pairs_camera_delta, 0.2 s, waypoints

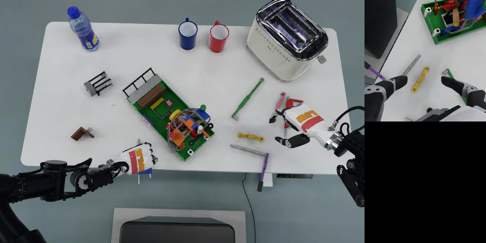R 270 23 828, -55 25 80, -34 -94 6, 44, tips -7 99 205, -9 165 210, -16 119 145, -37 123 145, -55 128 144. L -139 131 985, -6 1 100, 96 -27 6, 62, tips -16 104 186, -13 192 188, 1 134 131, 21 141 129, 39 150 128. Camera 1023, 0 -29 -96

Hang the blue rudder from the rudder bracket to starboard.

R: position x=+0 y=+0 z=+0 grip=+4 thumb thumb_x=+0 thumb_y=+0 thumb_z=+0 index index_x=+0 index_y=+0 index_z=+0 middle middle_x=+0 middle_y=+0 middle_z=+0 | L: position x=-1 y=-1 z=+0 rotation rx=+0.1 ry=+0.0 rz=-0.1 grip=+7 thumb thumb_x=+0 thumb_y=+1 thumb_z=+0 index index_x=+0 index_y=-1 index_z=+0
